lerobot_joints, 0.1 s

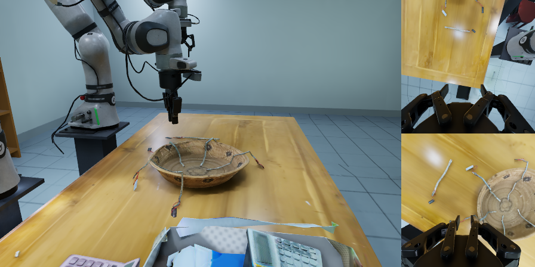R joints 20 15 25 -129 -10 145 19, 389 83 130, 3 3 -100, 54 -84 -1, 33. L joints 22 -32 13 -146 8 115 107, 309 526 320, 0 0 -100, -98 -19 0, 87. Camera 646 -858 391, -16 94 -31, 99 17 0
{"right_j1.pos": 20.3, "right_j2.pos": 14.6, "right_j3.pos": 24.5, "right_j4.pos": -129.5, "right_j5.pos": -10.1, "right_j6.pos": 144.7, "right_j7.pos": 18.5, "right_grip.pos": 37, "left_j1.pos": 21.9, "left_j2.pos": -31.5, "left_j3.pos": 12.7, "left_j4.pos": -146.3, "left_j5.pos": 7.5, "left_j6.pos": 115.4, "left_j7.pos": 107.5, "left_grip.pos": 98}

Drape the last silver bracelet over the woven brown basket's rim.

{"right_j1.pos": 25.9, "right_j2.pos": 21.9, "right_j3.pos": 23.2, "right_j4.pos": -120.3, "right_j5.pos": -12.5, "right_j6.pos": 140.5, "right_j7.pos": 30.1, "right_grip.pos": 37, "left_j1.pos": 21.9, "left_j2.pos": -31.5, "left_j3.pos": 12.7, "left_j4.pos": -146.3, "left_j5.pos": 7.5, "left_j6.pos": 115.4, "left_j7.pos": 107.5, "left_grip.pos": 97}
